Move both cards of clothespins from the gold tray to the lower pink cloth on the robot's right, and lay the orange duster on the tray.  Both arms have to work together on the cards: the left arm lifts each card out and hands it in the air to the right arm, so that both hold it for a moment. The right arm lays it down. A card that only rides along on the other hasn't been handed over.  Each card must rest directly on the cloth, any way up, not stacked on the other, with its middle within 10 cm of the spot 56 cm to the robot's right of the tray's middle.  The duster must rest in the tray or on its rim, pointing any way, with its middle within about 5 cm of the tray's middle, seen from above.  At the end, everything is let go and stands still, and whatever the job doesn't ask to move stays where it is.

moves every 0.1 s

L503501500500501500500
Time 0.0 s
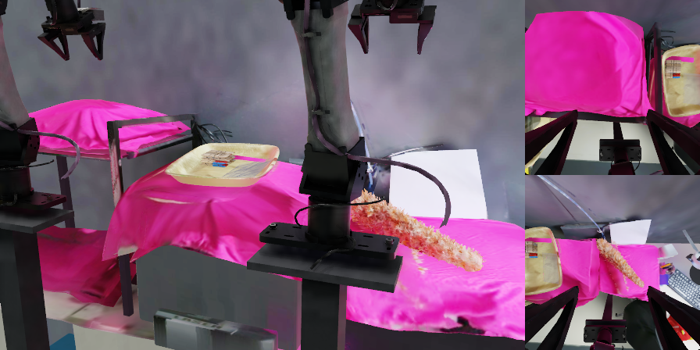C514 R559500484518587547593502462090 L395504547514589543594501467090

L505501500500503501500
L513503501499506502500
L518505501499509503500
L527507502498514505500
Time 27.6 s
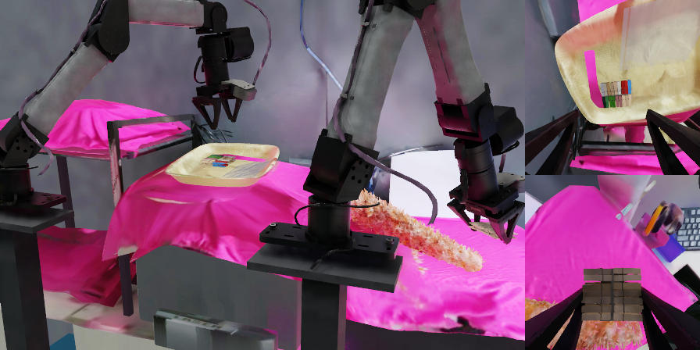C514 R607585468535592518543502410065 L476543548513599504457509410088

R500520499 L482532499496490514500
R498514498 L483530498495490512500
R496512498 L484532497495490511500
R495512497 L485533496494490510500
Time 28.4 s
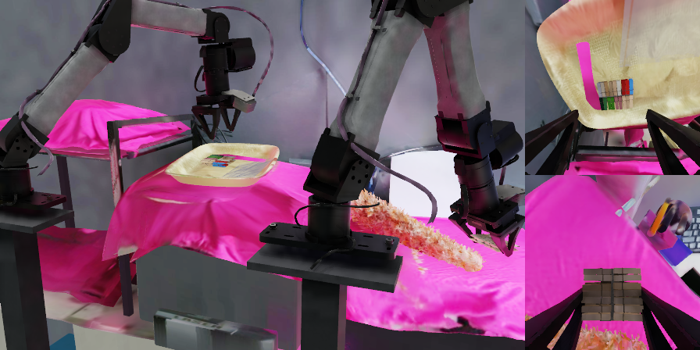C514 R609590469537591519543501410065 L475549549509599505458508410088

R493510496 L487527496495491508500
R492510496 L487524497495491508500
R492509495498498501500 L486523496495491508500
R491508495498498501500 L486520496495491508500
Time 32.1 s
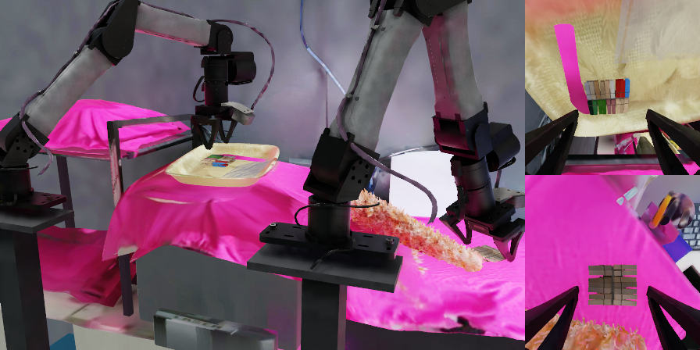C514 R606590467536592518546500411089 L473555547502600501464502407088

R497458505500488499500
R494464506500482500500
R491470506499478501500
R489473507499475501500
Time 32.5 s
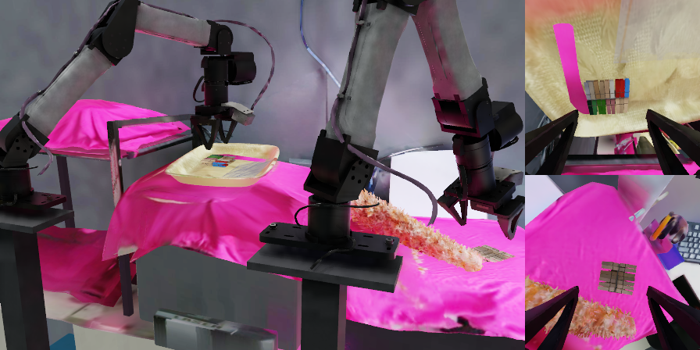C514 R604581469532592524560500420089 L473555547501600501464502407088

R488473508499473501500
R488472510500472500500
R488472510500472500500
R486476511500471500500
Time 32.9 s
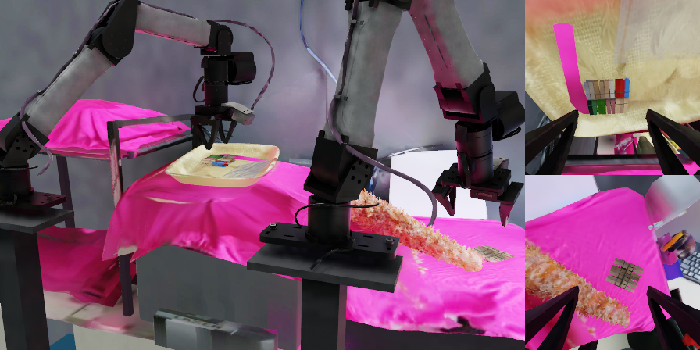C514 R601577470525592529576499435089 L473555547501600501464502407088

R483480511500471500500
R481483512501471500500
R479485513501471500500
R479486515501471500500
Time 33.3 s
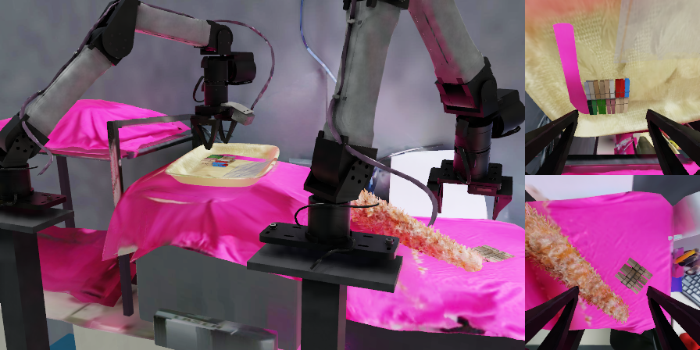C514 R595575472514593533592500460089 L473555547502600501464502407088

R479485517501471499500
R478486518502470500500
R477487517502471500500
R476488516501471501500
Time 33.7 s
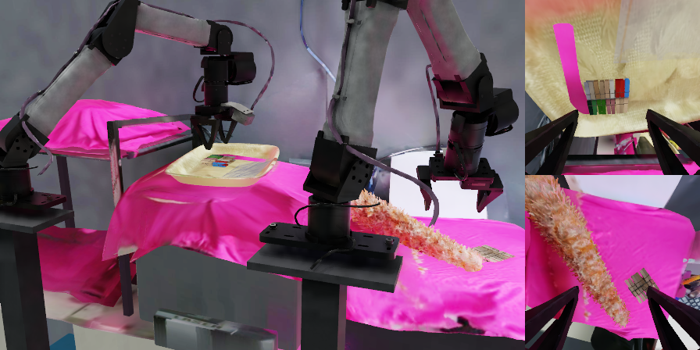C514 R589574476505593536599499487089 L473555547502600501464502407088

R475489516501471501500
R476490514501472502500
R477493512500475502500
R479495509500479503500
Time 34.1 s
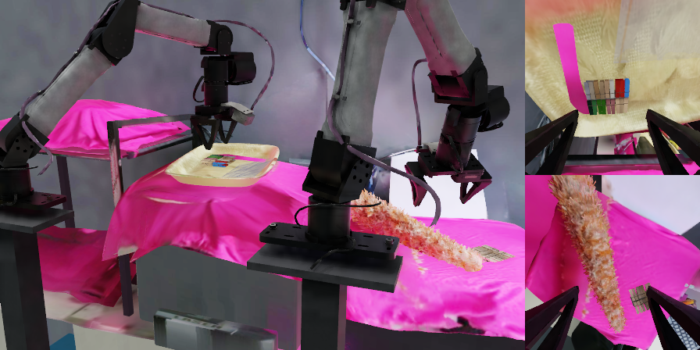C514 R584572480498593537599497512089 L473555547502600501464502407088

R483497506499485504500
R485497505500488504500
R486496505500488504500
R484495507500488503500
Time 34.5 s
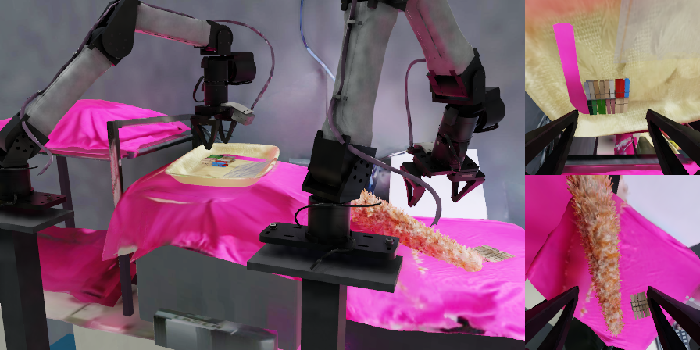C514 R582572481494593536597497524089 L473555547502600501464502407088

R485495507500489504500
R486496506500490504500
R488496505499491504500
R489496504499493504500
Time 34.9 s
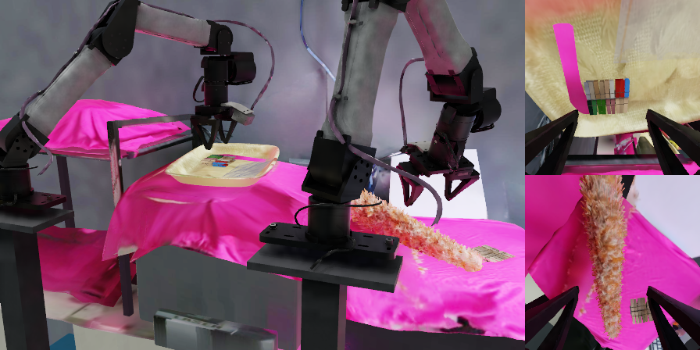C514 R580572482491593535594497533089 L473555547502600501464502407088

R490496503500495504500
R491496501500497504500
R492497501500498504500
R492497501500499504500
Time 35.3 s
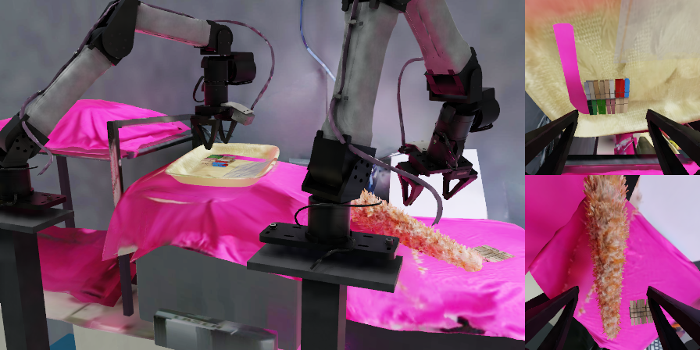C514 R580572483490593535594497535089 L473555547502600501464502407088

R492497501500499504500
R492497501500499504500
R492497501500499504500
R492497501500499504500
R492497501500499504500
R493497501500499504500
R495497501
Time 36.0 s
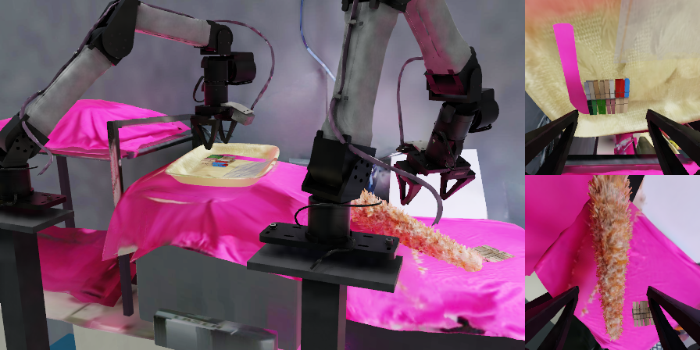C514 R578571482487593534593500535089 L473555547502600501464502407088

R498497501
R499498501
hold
hold
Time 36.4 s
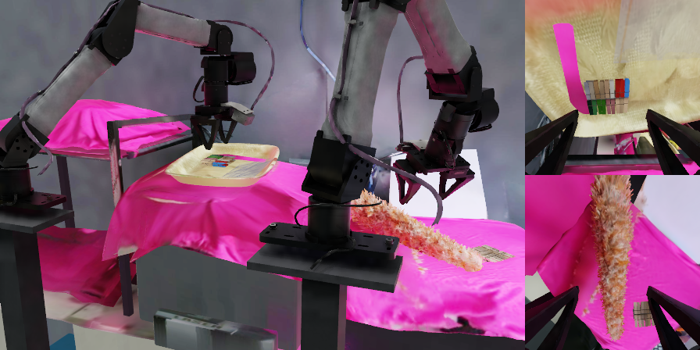C514 R578571482486593534593501536089 L473555547502600501464502407088

hold
L501502501
L501504501
L501506502500499500500
L501509503
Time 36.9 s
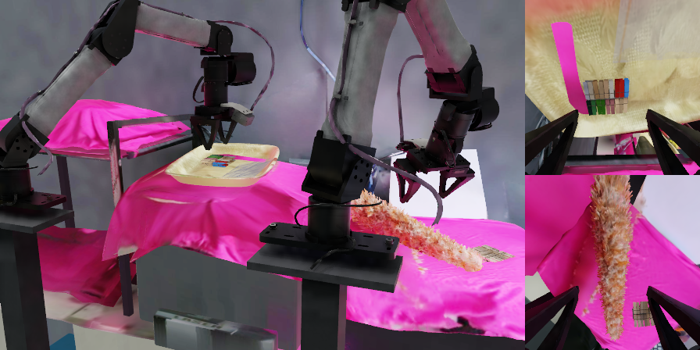C514 R578571483486593535593501536089 L472556547501600501464501407088

L502510504501498500500
L503511504
L504512505501497500500
L504512505
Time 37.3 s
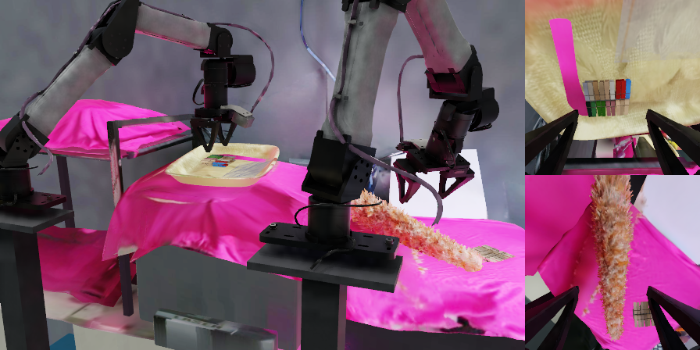C514 R578571483486593534593501536089 L472557548501600501466501406088

L503514505
L503516506500497500500
L502516505
L503517505
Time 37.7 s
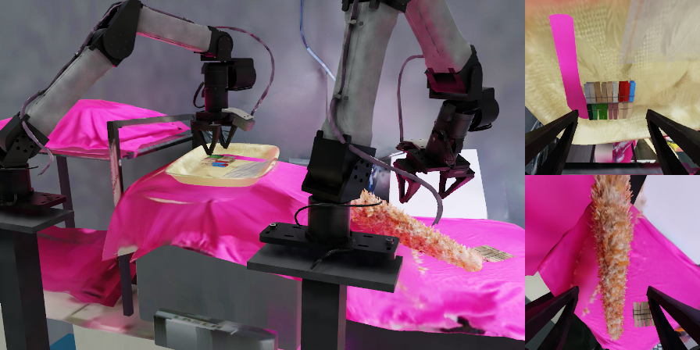C514 R578571483486593534593501536089 L472559549502600501467501406088

L503517504
L504516503
L503516503
L503517502
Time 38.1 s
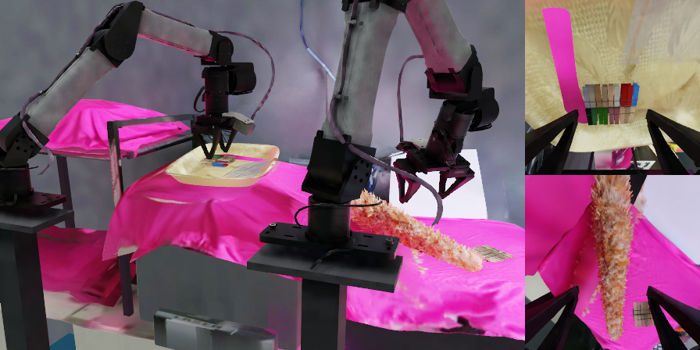C514 R578571483486593534593501536089 L473562549501600501468501405088

L503515502
L503515502
L503514502
L502512502500498500494
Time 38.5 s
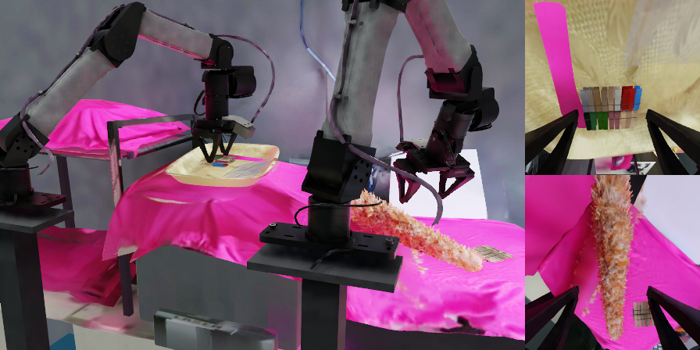C514 R578571483486593534593501536089 L473564549501600501468501405087

L502511502500498500494
L502509502500499500495
L502509502
L502508502
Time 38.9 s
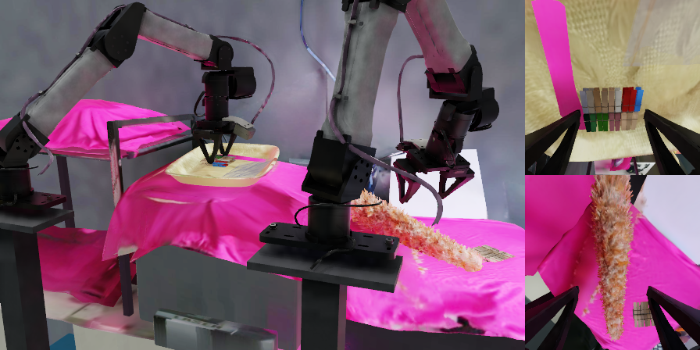C514 R578571483486593534593501536089 L473564549502600501468502405082

L502508501
L502508501500499500494
L502508501500499500494
L502508501500499500488
L502507502500499500488
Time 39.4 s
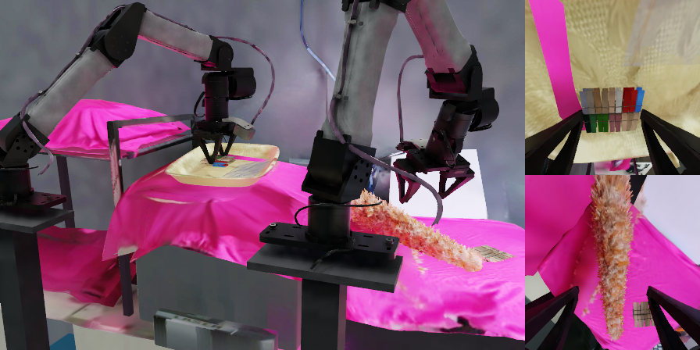C514 R578571483486593534593501536089 L473565549502600501468502405073

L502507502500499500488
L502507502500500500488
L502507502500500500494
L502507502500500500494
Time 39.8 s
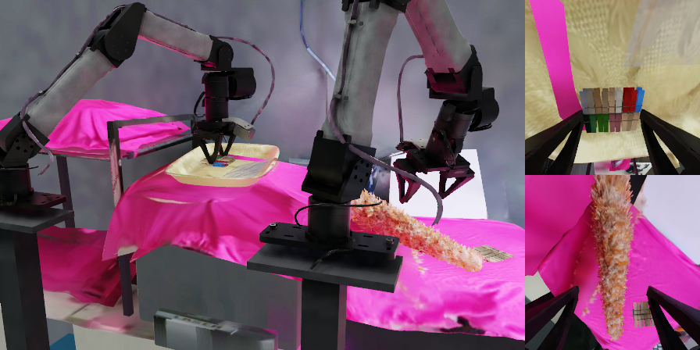C514 R578571483486593534593501536089 L473565549502600501469502405072

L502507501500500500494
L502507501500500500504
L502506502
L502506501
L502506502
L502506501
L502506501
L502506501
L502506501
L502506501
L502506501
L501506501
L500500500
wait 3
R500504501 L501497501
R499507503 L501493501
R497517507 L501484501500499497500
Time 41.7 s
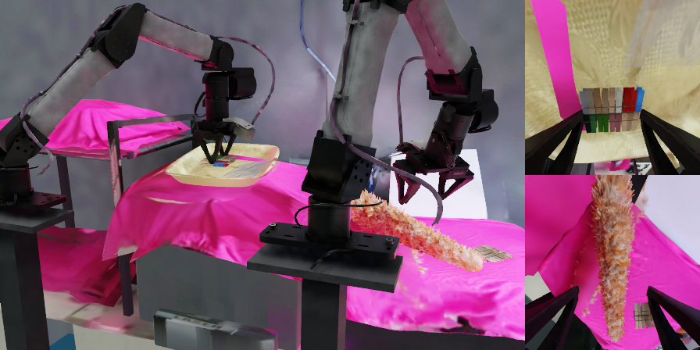C514 R578572483485593534593501536089 L473565549502600501469502405072

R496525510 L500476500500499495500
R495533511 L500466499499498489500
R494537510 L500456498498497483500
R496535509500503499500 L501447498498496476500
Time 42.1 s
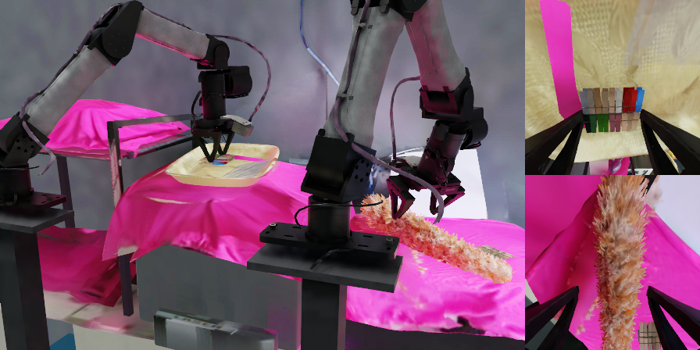C514 R575581487483593533592503538089 L472563549508600497472499404072

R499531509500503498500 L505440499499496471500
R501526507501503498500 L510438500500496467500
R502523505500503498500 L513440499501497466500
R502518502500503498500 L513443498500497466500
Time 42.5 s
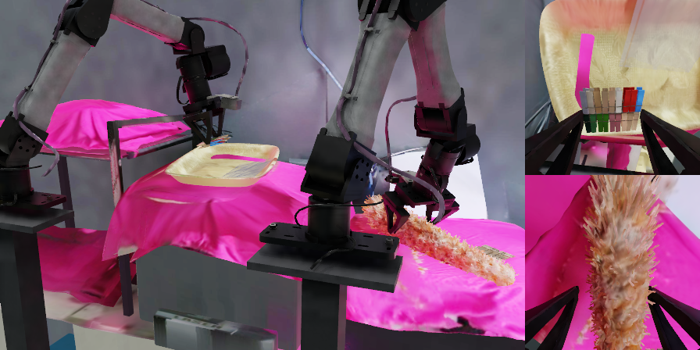C514 R575589489484593534592502538089 L470552549532595494478502402072

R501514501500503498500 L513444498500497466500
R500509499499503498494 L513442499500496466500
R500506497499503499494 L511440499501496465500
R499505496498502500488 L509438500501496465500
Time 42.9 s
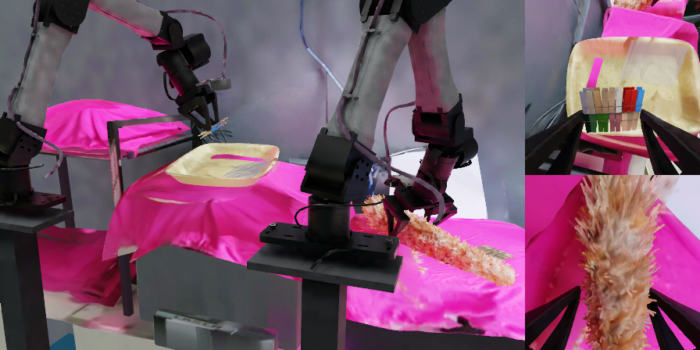C514 R575591491485592535593500538082 L470543548556583494486502401072

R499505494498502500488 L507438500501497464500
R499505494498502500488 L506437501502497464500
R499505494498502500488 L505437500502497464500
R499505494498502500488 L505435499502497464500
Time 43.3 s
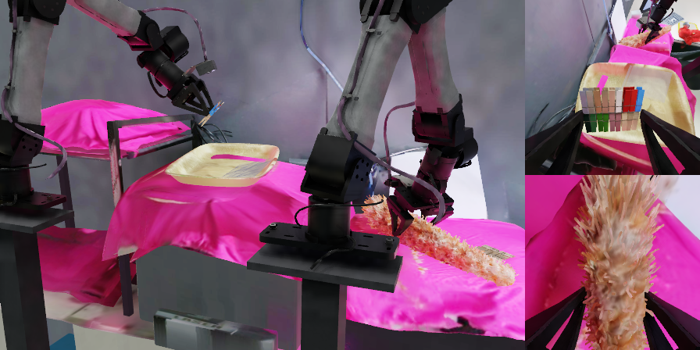C514 R575591491485592535593500538064 L468534549576564495494500400072

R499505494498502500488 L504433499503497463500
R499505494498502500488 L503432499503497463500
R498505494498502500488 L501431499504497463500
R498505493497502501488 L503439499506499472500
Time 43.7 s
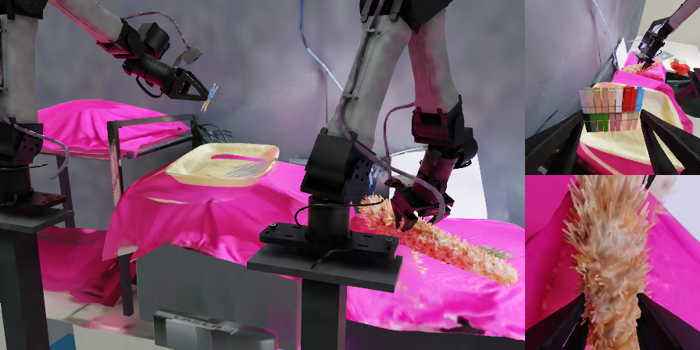C514 R575591491486592536593499537046 L467526549591541499501496400072

R498504494497502501488 L503440499507500473500
R499503495497502501488 L502441499507500475500
R499502495498502500488 L498445497506499476500
R499502495498501500488 L497451497507499481500
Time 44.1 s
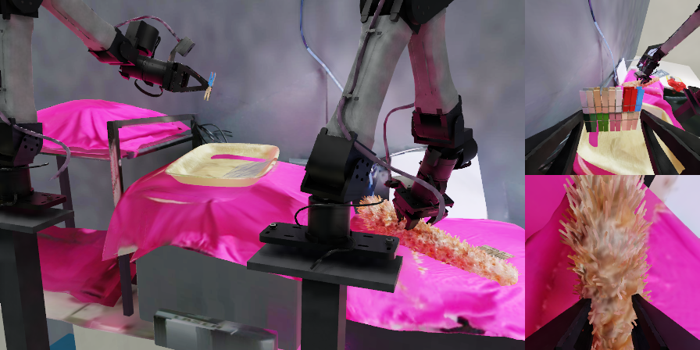C514 R575592491486592536593499537036 L467520550597526501503493400072

R499502495498501500488 L497451496509499482500
R499502495497501501494 L497452496509500483500
R498502495497501501494 L496455495509499484500
R499502495498501500494 L496456496508499485500
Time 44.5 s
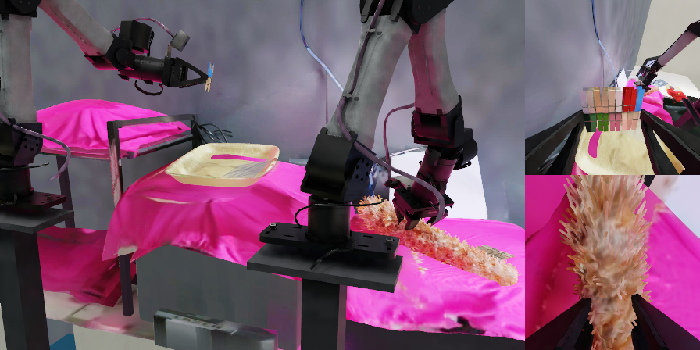C514 R575592491486592536593499537036 L467515551599514503504491400072

R499502495498501500504 L496459495508499486500
R499502495 L495459495509499487500
R499502495 L495460495509499487500
R498502495 L495464495509499489500
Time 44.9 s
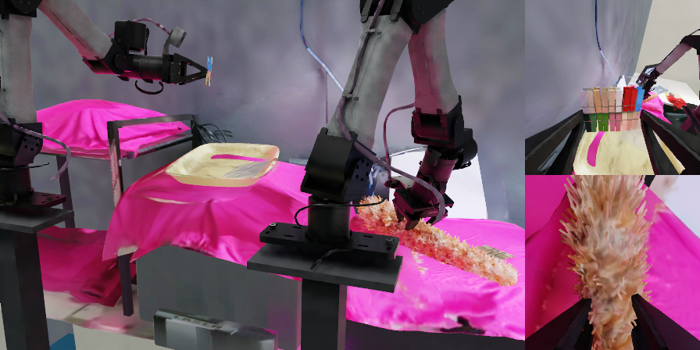C514 R575592491486592536593499537036 L467511551600506504505491401072

R499502495 L496467495509499491500
R499502495 L496471495508499493500
R499502495 L496474495508500494500
R499502496 L496476495508500495500
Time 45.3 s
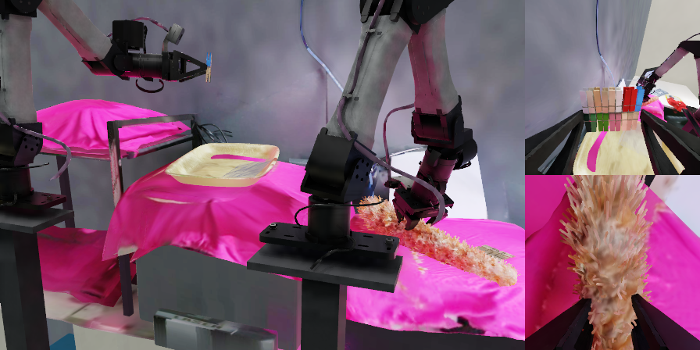C514 R575592491486592536593499537036 L467509551600503505505491401072

R499502496 L496476494508500495500
R499502496 L496477495508499496500
R499502496 L496477495508499496500
R499502496 L496477495508499496500
R499502496 L496477495508499496500
R499501496 L496477495508499496500
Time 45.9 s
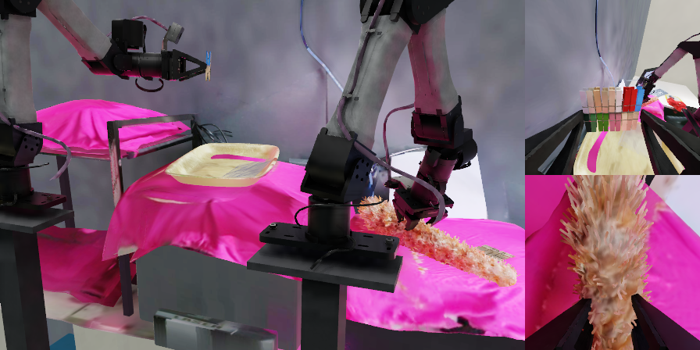C514 R575592491487592536593499537036 L467508550600503504505492400072

R499501496 L497479496507499496500
R499501496 L498485497506499497500
R499501497 L499494500503499498500
R499501497
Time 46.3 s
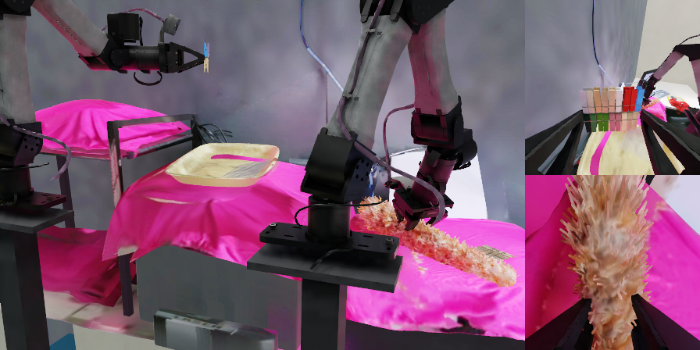C514 R575592491487592536593499536036 L466504549600499504504497400072

R499501497
R499501497
R499501497
R499501497
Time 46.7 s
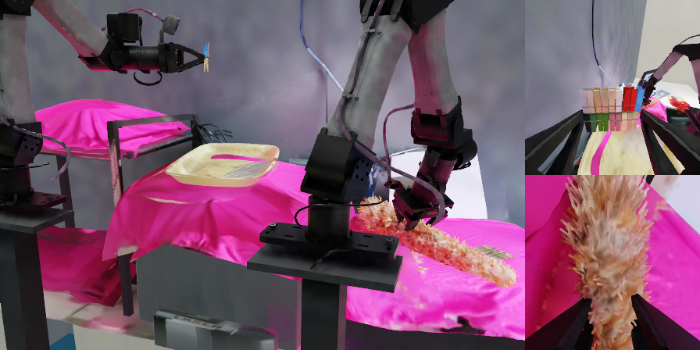C514 R575592490487592536593500536036 L466503549600499504504498400072

R499501497
R499500498
R499500498
R499500498
R499500498
R499500498
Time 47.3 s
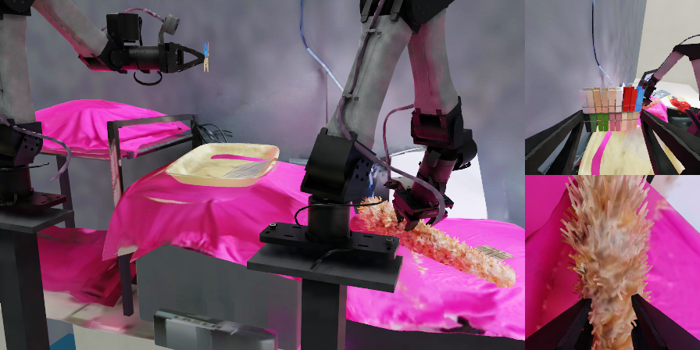C514 R575592490487592536593500536036 L466503549600499505505498400072

R499500498499500501540
R499500498499500501540
R500499501500500501529
R503496507503500500506
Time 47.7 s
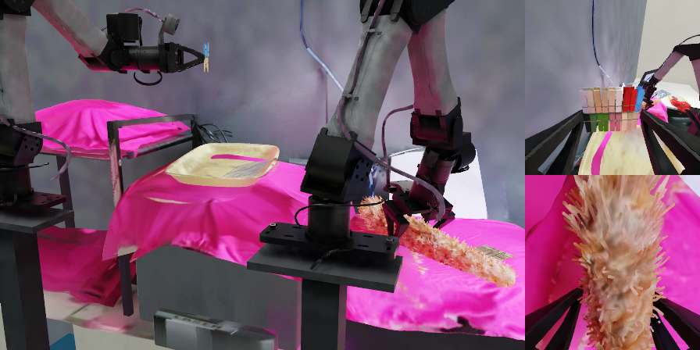C514 R574593487486594530593503536079 L466503549600499505505498400072

R505496510505500499500
R506495511505500499500
R506495511505499499500
R506495512506499499500
R507493510506499499505
R508491508506499498505
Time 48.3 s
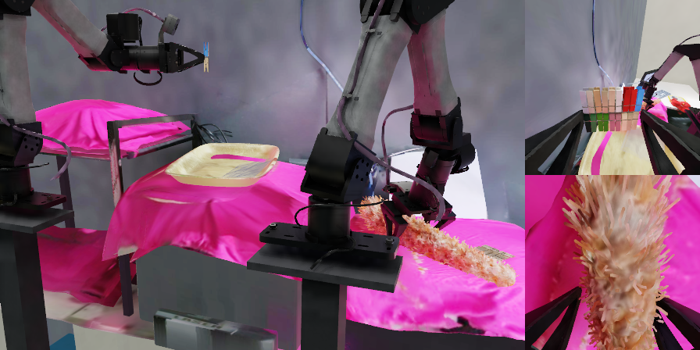C514 R573593487485594530594504535083 L466503549600499505505498400072

R510487502506499498500
R512482496506499498500
R516480488506499498500
R517479487507498498500
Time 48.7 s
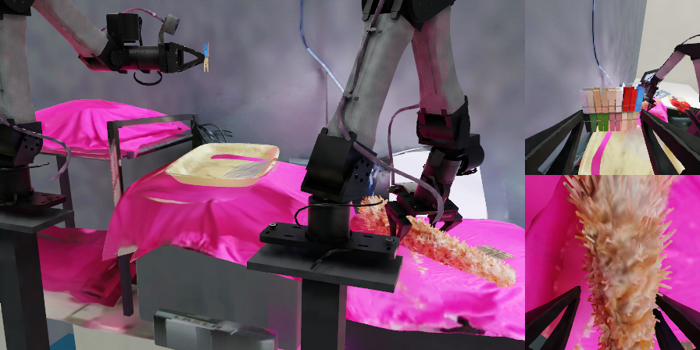C514 R575592481485595528594505533084 L466503549600499505505498400072

R516481493507497497500
R513486497508496497500
R511489499508495497500
R511491500508495497500
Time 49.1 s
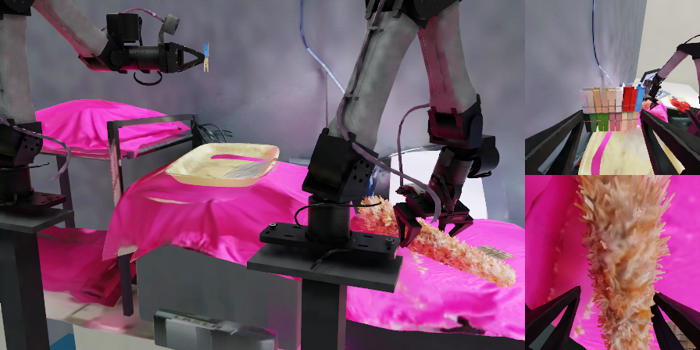C514 R577592475484595528594506533084 L466503549600499505505498400072

R512490503508496496500
R512492506508497496500
R510494508508497497500
R511496508508497497500
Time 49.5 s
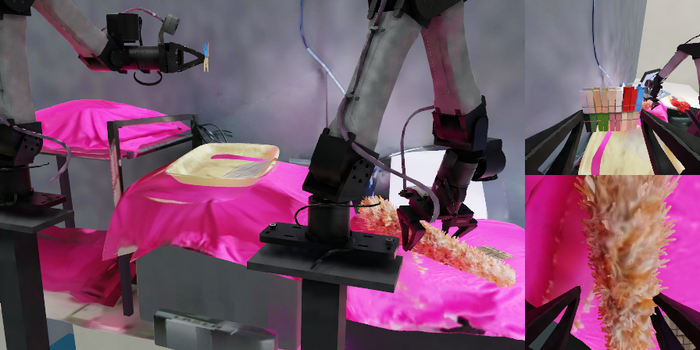C514 R578592473484595528594506534084 L466503549600499505505498400072

R512497509508497496500
R511498510508497497500
R510500510508498497500
R509499511508498497494
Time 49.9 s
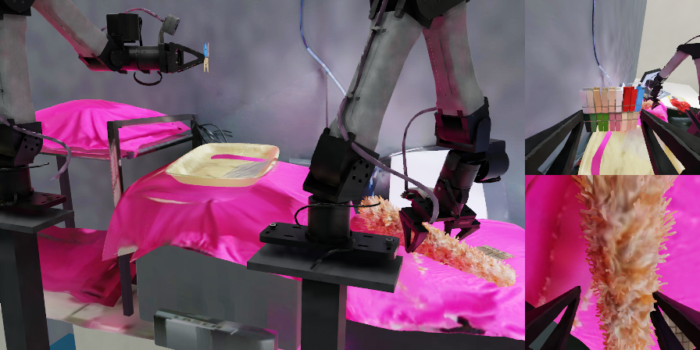C514 R579593472485595528594505534083 L466503549600499505505498400072

R509498512508498497494
R509497513508498497490
R510496513508498497493
R509496513508498498500
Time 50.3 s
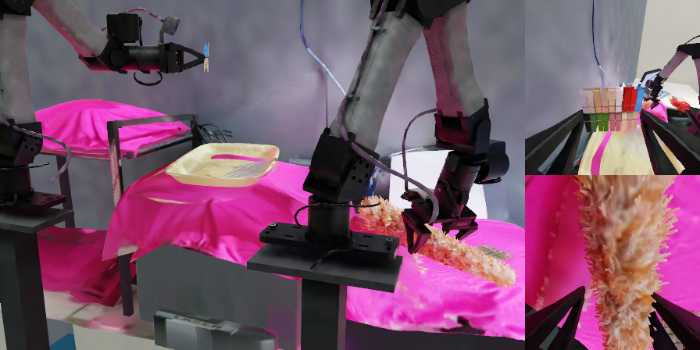C514 R579593472485595528594504534073 L466503549600499505505498400072

R508496513508498498500
R508496513508498498500
R508496513508498498500
R508496513508498498494
R508496513508498498494
R508497511507499498488
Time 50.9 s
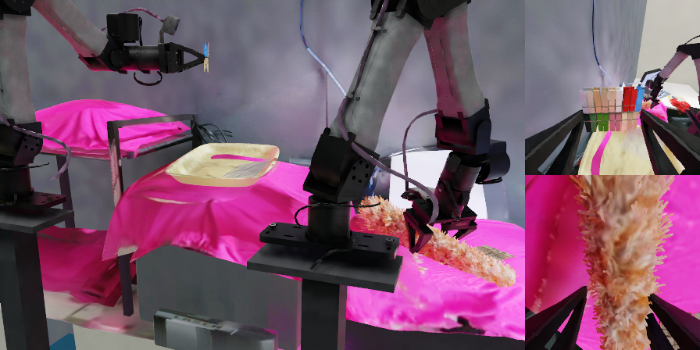C514 R579593473485594531593503535065 L466503549600499505505498400072

R507497509505499498488
R506497507503499499488
R504497505502499499488
R504497505502500499488
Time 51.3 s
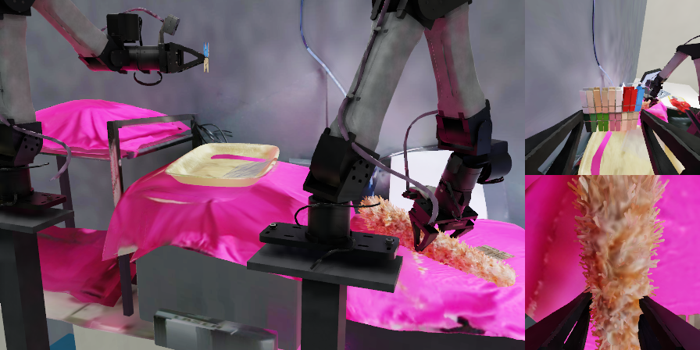C514 R580593474486593533593501536047 L466503549600499505505498400072

R504498504501500499488
R503498503501500499488
R502498503501500500488
R502498503501500500488
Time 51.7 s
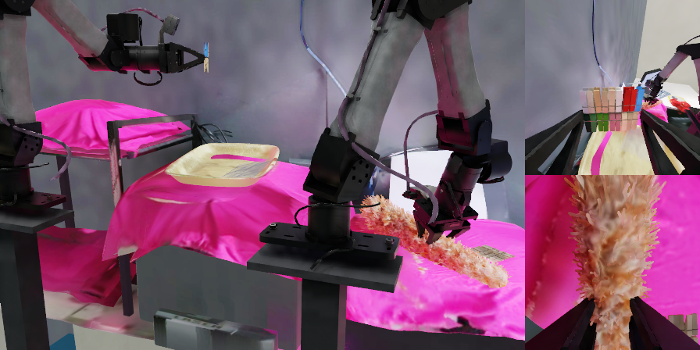C514 R580593474486593534593501536029 L466503549600499505505498400072

R502498503501500500488
R502498503501500500488
R502498503501500500488
R502498503501500500489
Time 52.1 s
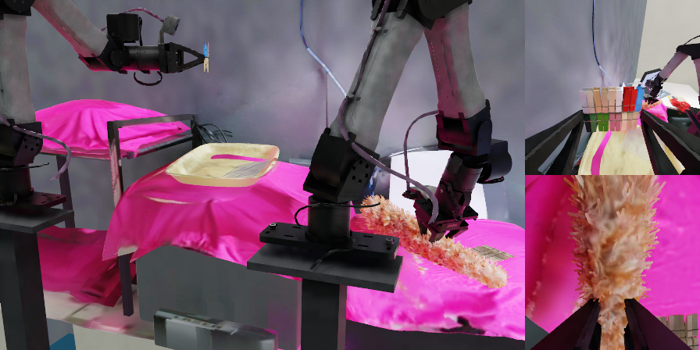C514 R580593474486593534593501536020 L466503549600499505505498400072

R502497503501500500494
R502498502501500500494
R501498502500500500494
R500498501500500500504
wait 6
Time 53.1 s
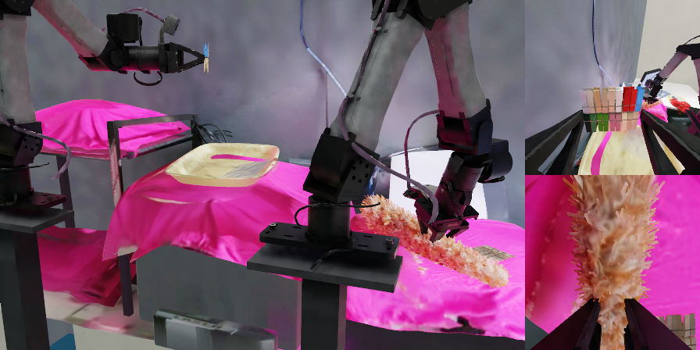C514 R581592474486593534593501536020 L466503549600499505505498400072

hold
hold
hold
R501499501
R501499501
R501499501
hold
hold
R502499501
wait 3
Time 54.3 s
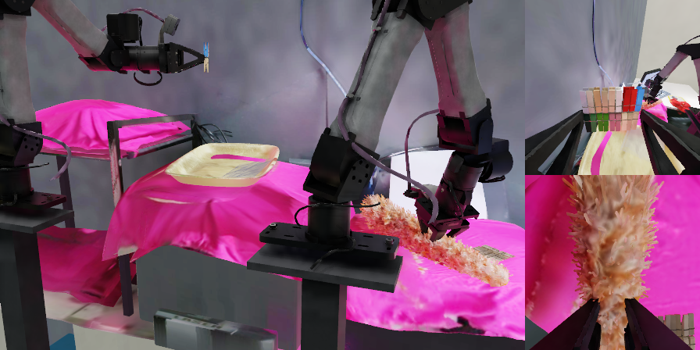C514 R581592474486593534593501536021 L466503549600499505505498400072

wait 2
R500495500
R500491500
R500477499
R501464500
R500448500501501499500
